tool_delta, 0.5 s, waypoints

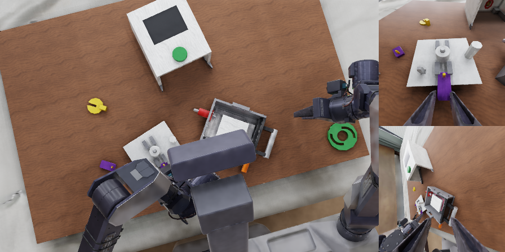R 281 1152 203, -68 73 -1, 73 68 -1, 33. L -52 1282 60, -26 87 42, 85 1 52, 22. Camera 1342, 0 99 15, 100 0 0

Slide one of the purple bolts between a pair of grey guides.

R500500500500500500501 L505500502500500498515
